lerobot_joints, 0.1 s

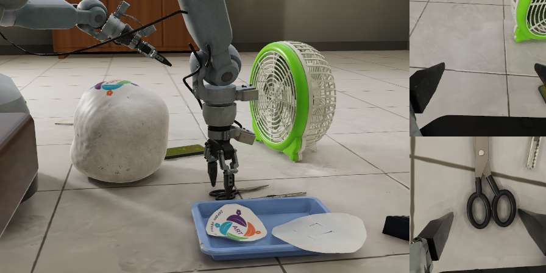R joints -2 57 -89 64 132 -25 29, 429 -248 16, 2 0 -100, -6 -100 0, 79. L joints 70 -71 -44 -92 -4 29 31, 545 332 242, 80 -21 -56, -25 -97 1, 101. Camera -77 -1175 424, 43 86 -26, 89 -45 0
{"right_j1.pos": -1.9, "right_j2.pos": 57.3, "right_j3.pos": -88.8, "right_j4.pos": 64.0, "right_j5.pos": 132.5, "right_j6.pos": -25.0, "right_j7.pos": 29.1, "right_grip.pos": 78, "left_j1.pos": 69.7, "left_j2.pos": -71.1, "left_j3.pos": -44.1, "left_j4.pos": -92.4, "left_j5.pos": -3.7, "left_j6.pos": 29.3, "left_j7.pos": 30.5, "left_grip.pos": 100}

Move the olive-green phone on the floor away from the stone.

{"right_j1.pos": -0.8, "right_j2.pos": 55.8, "right_j3.pos": -88.7, "right_j4.pos": 66.8, "right_j5.pos": 132.8, "right_j6.pos": -24.8, "right_j7.pos": 30.6, "right_grip.pos": 79, "left_j1.pos": 69.7, "left_j2.pos": -71.1, "left_j3.pos": -44.1, "left_j4.pos": -92.4, "left_j5.pos": -3.7, "left_j6.pos": 29.3, "left_j7.pos": 30.5, "left_grip.pos": 100}
